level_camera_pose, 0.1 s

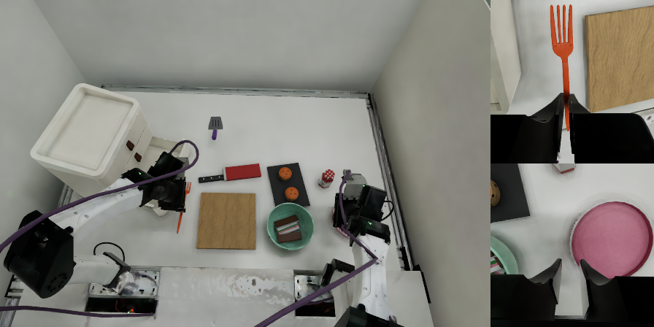R 312 879 284, 1 82 57, 100 0 -2, 22. L -185 885 312, 22 94 25, 97 -20 -11, 6. Camera 963, 2 88 47, 100 -2 0
R578720321501582557600500498022 L454721328522594525597480489006

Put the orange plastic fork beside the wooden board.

R578720321501582557600500498023 L454724327522594527598480490000
